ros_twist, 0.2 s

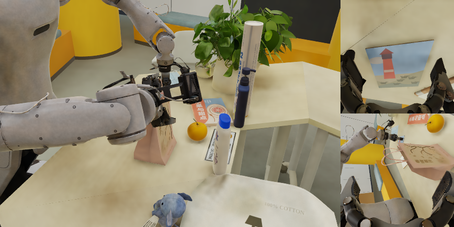R 494 -51 295, 0 94 -34, 34 -32 -89, 121. L 312 511 15, 0 0 -100, 43 -90 0, 110. Camera 719 -693 656, -26 82 -51, 95 30 0

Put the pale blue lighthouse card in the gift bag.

right_twist: {linear: {x: 0.000, y: 0.000, z: 0.000}, angular: {x: 0.00, y: 0.00, z: 0.00}}
right_gripper: {position: 0.121}
left_twist: {linear: {x: -0.001, y: -0.001, z: -0.021}, angular: {x: 0.00, y: 0.00, z: 0.00}}
left_gripper: {position: 0.110}
